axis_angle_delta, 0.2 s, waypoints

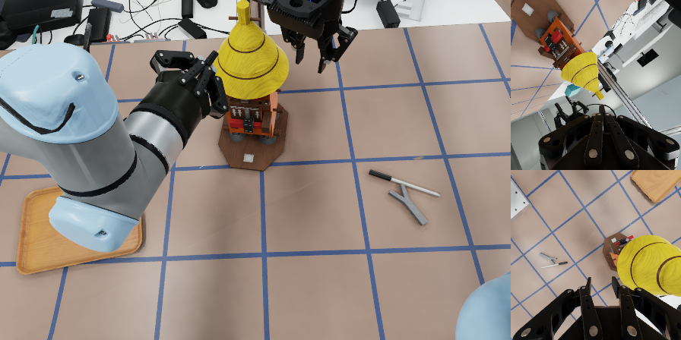R 613 -111 316, -4 1 -100, 57 82 -2, 45. L 542 62 411, 91 -32 -25, 41 70 59, 0. Camera 166 -19 798, 42 4 -91, -3 -100 -5

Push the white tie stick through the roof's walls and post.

right position: -0.4 -0.7 -1.0; rotation: -0.21 0.15 0.97 4.0; gripper: 4.5
left position: 1.8 -0.8 1.0; rotation: 0.94 0.35 0.00 3.3
